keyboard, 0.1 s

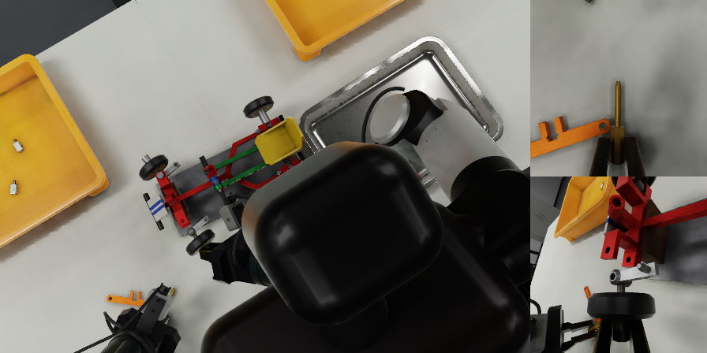R -98 1197 80, -81 56 15, 56 68 48, 14. L -201 1270 -42, 21 87 45, 90 0 -43, 12. Camera 1285, 0 98 18, 100 0 0

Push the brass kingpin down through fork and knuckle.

R> x14 L> r4 s1 x12
